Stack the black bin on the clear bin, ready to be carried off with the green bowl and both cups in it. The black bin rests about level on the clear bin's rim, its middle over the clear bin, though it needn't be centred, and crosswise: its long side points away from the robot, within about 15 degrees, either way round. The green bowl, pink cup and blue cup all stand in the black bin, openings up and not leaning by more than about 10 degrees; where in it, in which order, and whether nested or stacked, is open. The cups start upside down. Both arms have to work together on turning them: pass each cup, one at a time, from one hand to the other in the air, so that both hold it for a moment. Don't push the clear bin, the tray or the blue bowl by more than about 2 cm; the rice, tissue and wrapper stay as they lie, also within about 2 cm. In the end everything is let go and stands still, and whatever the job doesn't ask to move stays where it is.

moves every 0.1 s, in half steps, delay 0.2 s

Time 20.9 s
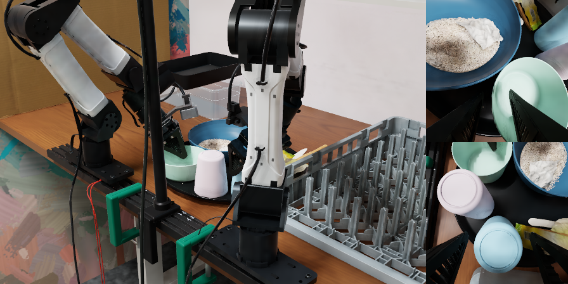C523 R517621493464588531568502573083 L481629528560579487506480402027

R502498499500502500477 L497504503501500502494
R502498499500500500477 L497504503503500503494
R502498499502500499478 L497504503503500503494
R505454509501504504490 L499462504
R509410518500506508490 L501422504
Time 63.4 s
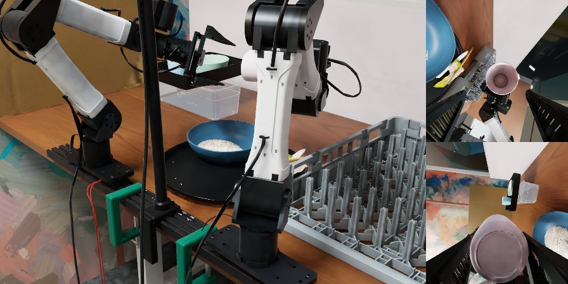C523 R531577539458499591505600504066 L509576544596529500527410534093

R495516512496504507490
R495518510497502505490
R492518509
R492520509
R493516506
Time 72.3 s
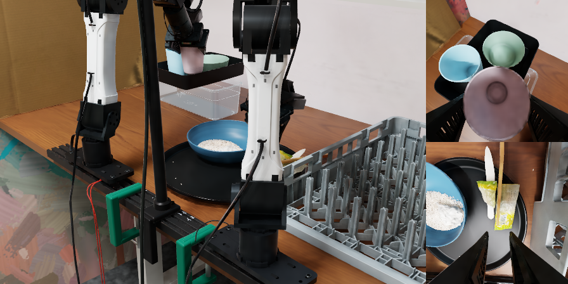C523 R530613507513597519564507423031 L484588620520576562596498471073

R510506507493506492500 L484544503496496507490
R509506510495506491500 L482544503496496507490
R509504510496506493500 L484538501494496508490
R509504510498506494500 L484532501494498508490
R510502512498506494500 L484526501496498507490
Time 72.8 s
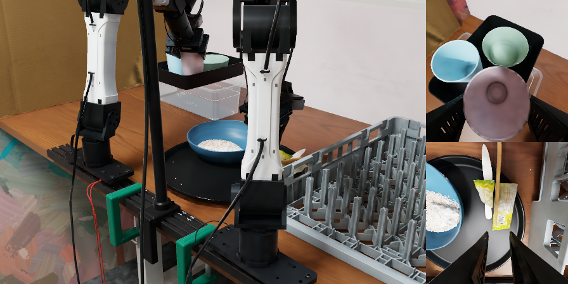C523 R530614506516597516564502423031 L484592620519576562596499471073

R509502510498506494500 L484524501495496506490
R507502508499504496500 L484524501495496506490
R505502503 L484524501495496506490
L487522499495496506490
L491514498
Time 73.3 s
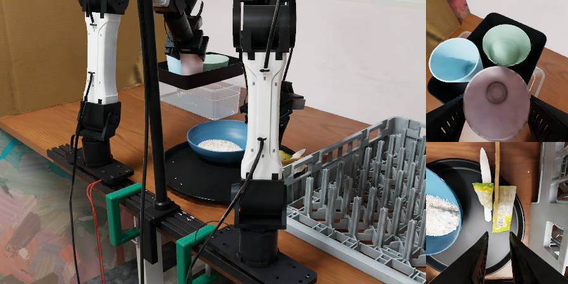C523 R531614507518597515562500422031 L483593621518577562596500472073

L496506499
hold
hold
hold
hold
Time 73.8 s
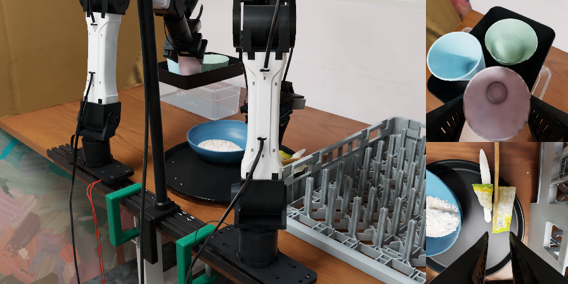C523 R531614508519597515562500422031 L482595621516578561596502473073

hold
hold
R500528508500504500500 L500500500500500500522
R500558515500506500500 L500500500500500500522
R502576514498506501500 L500500500500500500515
R505582496494504500500
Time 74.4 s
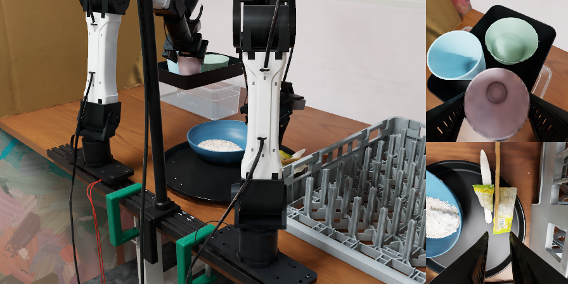C523 R531617511519597517561502421031 L482595620516578561596502473093

R504558484492502500500 L498474486
R503534480494502500500 L494448473
R501516483 L495420468
R501514483 L503400480514502492500
R503514480 L507390490518500489500
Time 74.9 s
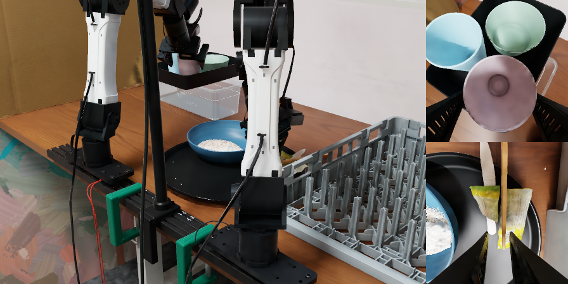C523 R531625513519597516560501420031 L479597616512582555596504473093

R503514482 L507400488516500491500
R501508487 L507414488512500492500
R500502494 L509418489512500492500
L512422492514502492500
L514428492514502492500
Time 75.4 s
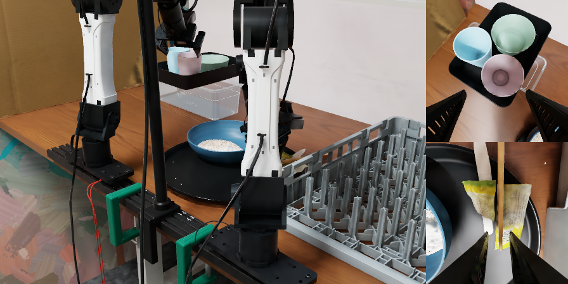C523 R531627511519597514560500420031 L477587612512582556596504473093

R501496502 L514432492512502492500
R501496502 L516434491512502492500
R501496502 L516432491512502490500
R501496502 L516432489512502490500
L517436493514502490500
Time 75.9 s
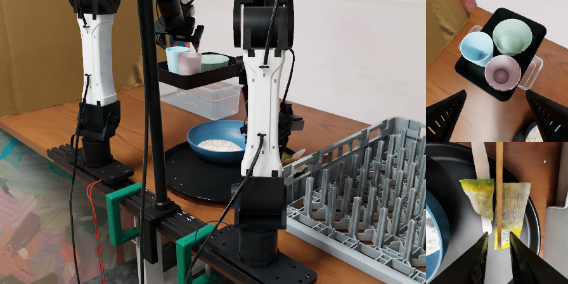C523 R531628510519597514560500420031 L476583611512582557596504474093

L517442495514502490500
L517448495512502490500
R499496502500500500469 L518452497512502490500
R498496501500500500469 L518452497512502490500
R501496502500500500492 L518452497510502493500
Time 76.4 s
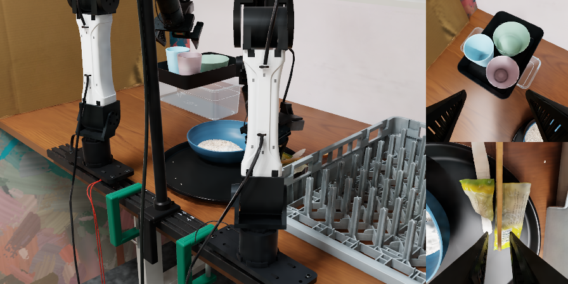C523 R531628510519597514560500420008 L476580610512581557596504474093

L514456498510500493500
L508474498507500494500
R499496502 L502494499
hold
R499496502 L501506502
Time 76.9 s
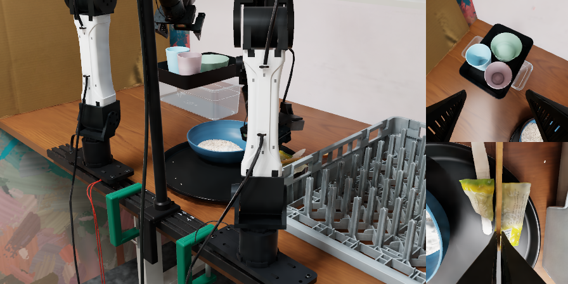C523 R531628510519597514560499420005 L478574610516577561596502473093

R501496504 L501506502
R499496504 L501506502
R499496504 L500506500
R500498506 L500506500
R499498504 L500506500
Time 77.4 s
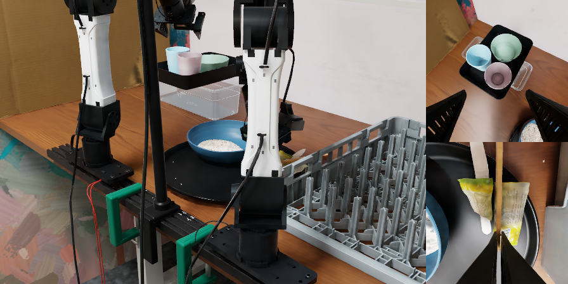C523 R532627510519597513560499420005 L478574610516577562596502473093

L500506500
L500506500
L500506500
L500506500
L500506500
L500506500
L500506500
L500506500
L500506500
L500506500
L500506500
L500506500
L499504498
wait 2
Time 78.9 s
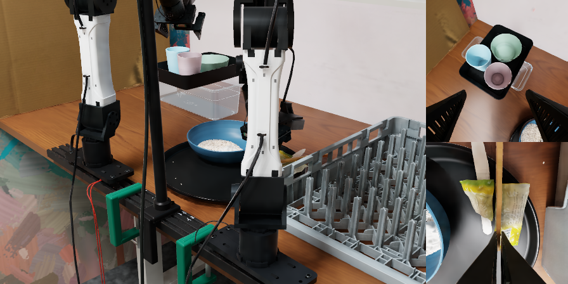C523 R532627510519597513560499420005 L478574610516577562596502473093

R495500497507500494496
R492498494511500488496
R488504479510500483496
R486514465505500480496
R492520467501502481496
R502522470497504484496
R508520477497504488496
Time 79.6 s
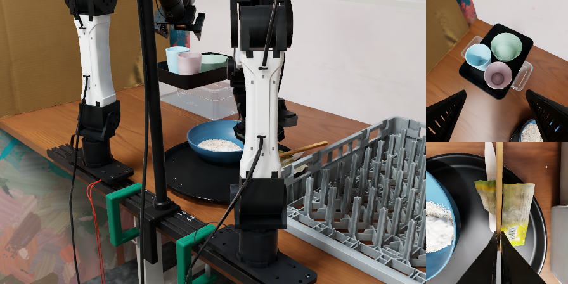C523 R528626511524594524561504421005 L478574610516577561596502473093

R508520477495502491496
R507518479494502493496
R504516478494500493496
R505516480494500493496
R505516480492500494496
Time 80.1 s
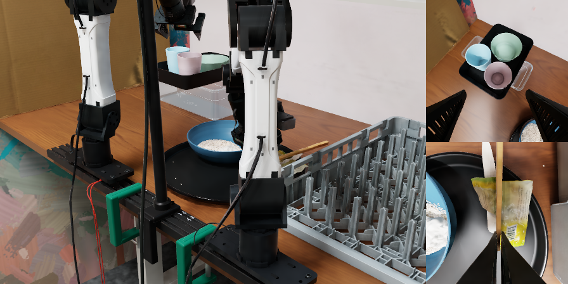C523 R528627510528593525560504420005 L478574610516577561596502473093

R505514480492500494518
R503512482494500495518
R502510487495500497512
R502506491
hold
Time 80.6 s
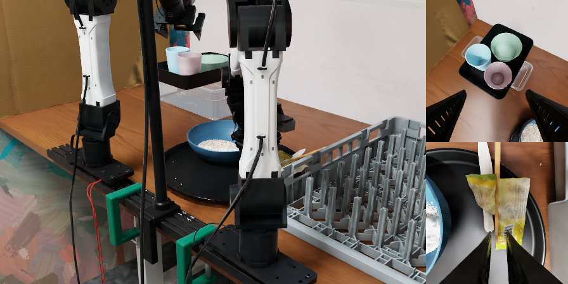C523 R529628509530592524560501420021 L478574610516577561596502473093

hold
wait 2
R494464493
R486426489
R482386503506500500518
R481360526519502501518
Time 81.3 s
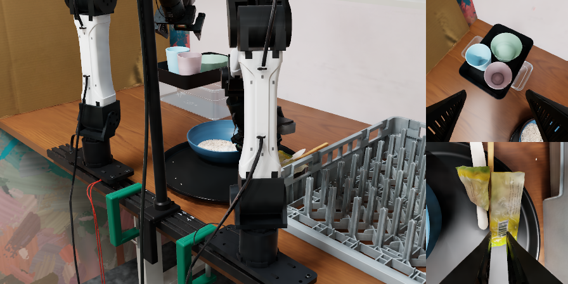C523 R528628502531594515560493421021 L478574610516577561596502473093

R488398531519502501508
R493442527517502501500
R497476520509502502500
R498482515506500500500
R498482515506500500500
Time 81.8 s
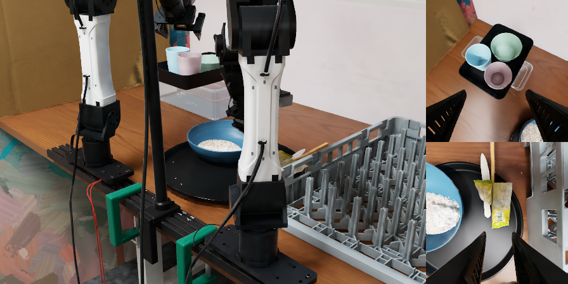C523 R526612504531593520560497420039 L478574610516577561596502473093

R499482517506500500500
R498482515506500500500
R499488511
R499494504
R501496502
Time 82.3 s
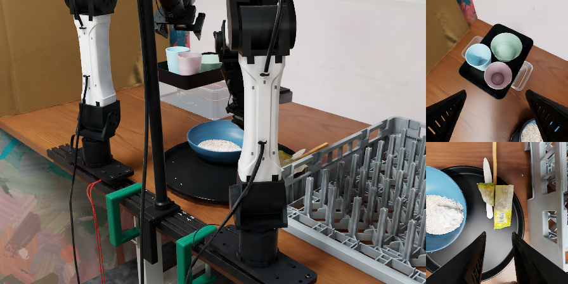C523 R526610505531593522560499420039 L478574610516577561596502473093

hold
hold
hold
hold
hold
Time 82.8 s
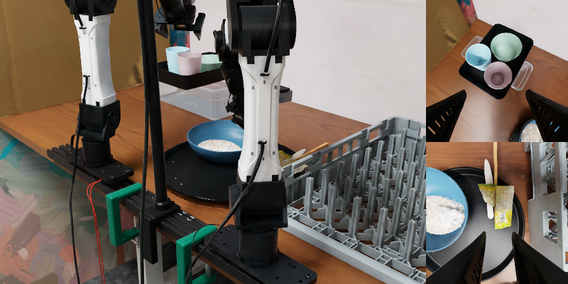C523 R526610506531593522560499420039 L478574610516577561596502473093

hold
hold
hold
hold
hold
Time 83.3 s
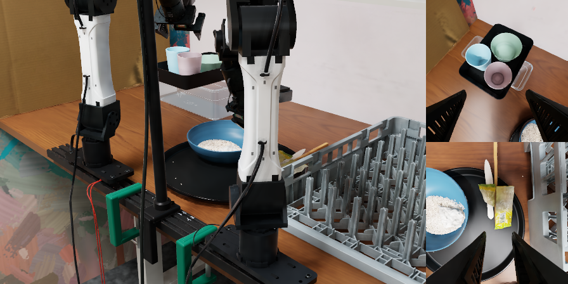C523 R526610506531592523560500420039 L478574610516577561596502473093

hold
hold
hold
hold
hold
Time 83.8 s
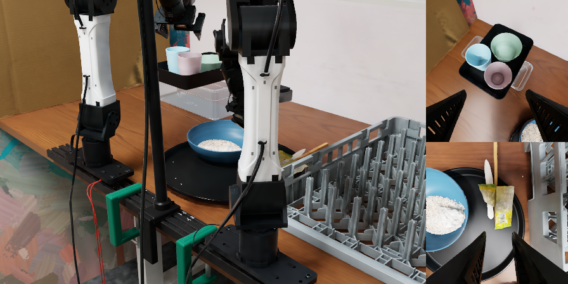C523 R526610506531592523560500420039 L478574610516577561596502473093

done
